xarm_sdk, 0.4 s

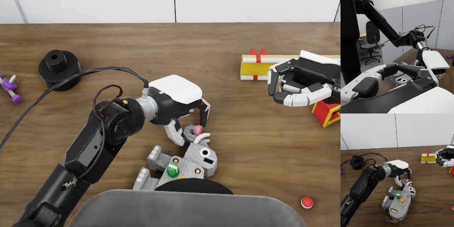R 446 -148 180, -49 87 2, 87 49 -3, 0, tips -5 135 174, -4 152 172, -14 122 115, -33 124 111, -52 127 109. L 463 -4 27, -25 -31 -92, 75 -66 2, 44, tips 10 110 182, 8 173 178, 17 123 114, 36 124 110, 55 127 108. Camera -5 -6 864, 52 5 -85, 0 -100 -6
right.set_servo_cartesian([445.9, -147.7, 179.6, -58.3, -87.7, -2.5])
right.set_gripper_position(0)
right.move_thumb(-4.8, 135.0, 174.2)
right.move_index(-3.9, 151.9, 172.3)
right.move_middle(-14.1, 122.2, 114.7)
right.move_ring(-33.3, 124.1, 111.3)
right.move_little(-52.2, 127.4, 108.8)
left.set_servo_cartesian([462.6, -3.9, 27.1, 178.7, 23.7, 48.1])
left.set_gripper_position(352)
left.move_thumb(9.5, 110.4, 182.5)
left.move_index(7.8, 173.0, 178.1)
left.move_middle(17.2, 123.4, 114.3)
left.move_ring(35.6, 123.9, 110.3)
left.move_little(54.9, 127.1, 107.5)

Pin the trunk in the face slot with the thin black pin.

right.set_servo_cartesian([445.9, -147.7, 179.5, -59.1, -87.7, -1.6])
right.move_thumb(-4.7, 134.8, 174.3)
right.move_index(-3.9, 151.8, 172.3)
left.set_servo_cartesian([468.6, -5.4, 28.7, 178.0, 23.4, 47.8])
left.set_gripper_position(627)
left.move_thumb(9.4, 96.0, 184.8)
left.move_index(7.8, 182.3, 179.1)
left.move_middle(17.1, 123.4, 114.3)
